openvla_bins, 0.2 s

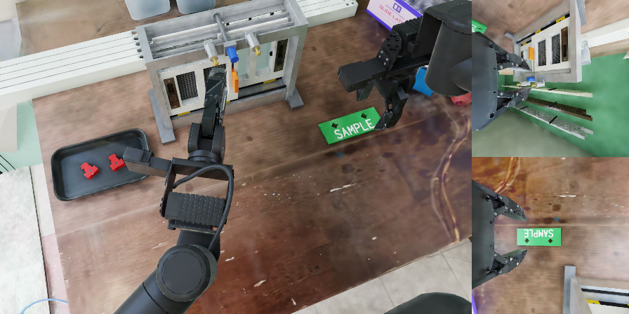R 309 -106 873, -1 45 89, -34 -84 42, 78. L -30 -135 677, 13 -89 44, 0 -45 -90, 47. Camera 783, 0 -45 -89

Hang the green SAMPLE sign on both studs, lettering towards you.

128 128 128 128 128 128 185 127 128 128 128 128 128 114
